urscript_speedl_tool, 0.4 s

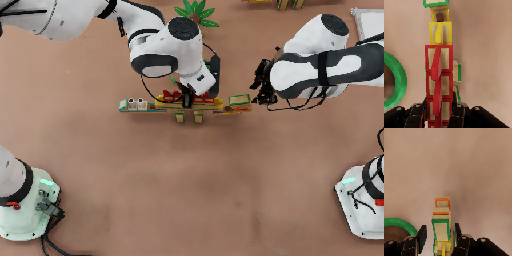R 177 888 497, -34 94 3, 4 4 -100, 46. L -26 934 502, 1 100 -1, -6 -1 -100, 32. Camera 1048, -2 92 40, 100 2 0

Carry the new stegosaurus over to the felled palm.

speedl(in_tool([0.063, -0.003, -0.015, -0.05, 0.30, -0.13]), a=5) # right
rq_move(125) # right
speedl(in_tool([-0.107, -0.008, -0.064, 0.01, 0.01, -0.04]), a=5) # left
rq_move(254) # left
